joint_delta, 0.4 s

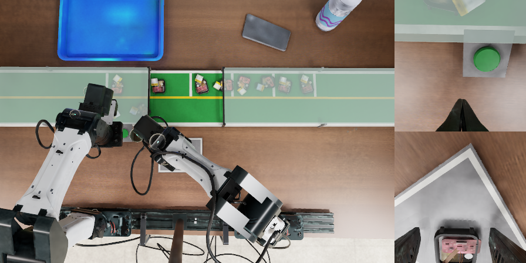R joints 53 115 72 -47 0 -5, 213 34 20, -1 -1 -100, 83 -55 0, 55. L joints -9 88 56 -59 -1 -11, 245 213 90, -2 0 -100, 2 -100 0, 0. Camera 157 -17 998, 12 -2 -99, 2 -100 2

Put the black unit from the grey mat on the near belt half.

R500500500500500498472 L500500500500500500500
